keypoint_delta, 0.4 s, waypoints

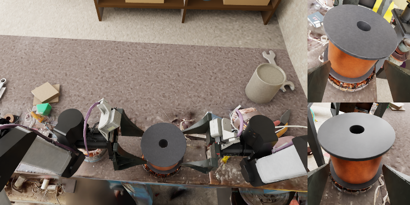R 81 609 247, -100 2 4, 4 -11 99, 87. L -33 610 251, 100 3 -1, 0 -21 -98, 87. Camera 715, 0 84 55, 100 0 0

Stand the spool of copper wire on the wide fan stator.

R490514496512499479489499467 L514506495498500502502498492
